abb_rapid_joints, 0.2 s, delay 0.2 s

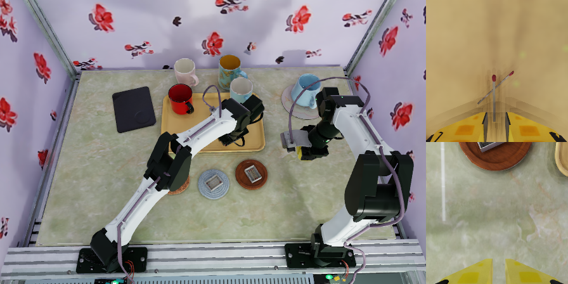R joints -2 94 73 -71 -15 -97, 282 -271 120, -2 26 -96, 100 9 0, 9. L joints -46 150 138 -69 -19 -75, 408 -49 25, 32 12 -94, 49 -87 6, 15. Camera -158 16 955, 51 -1 -86, -2 -100 0
T_ROB_R: MoveAbsJ [-1.9,93.6,72.6,-70.6,-15.3,-97.4], vmax, fine, tool0;
T_ROB_R: g_MoveTo 9.2;
T_ROB_L: MoveAbsJ [-46.2,150.5,138.1,-68.8,-18.5,-75.2], vmax, fine, tool0;
T_ROB_L: g_MoveTo 14.5;

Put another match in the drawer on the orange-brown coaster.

T_ROB_R: g_MoveTo 9.0;
T_ROB_L: MoveAbsJ [-46.0,151.8,137.8,-68.1,-18.1,-75.1], vmax, fine, tool0;
T_ROB_L: g_MoveTo 15.2;
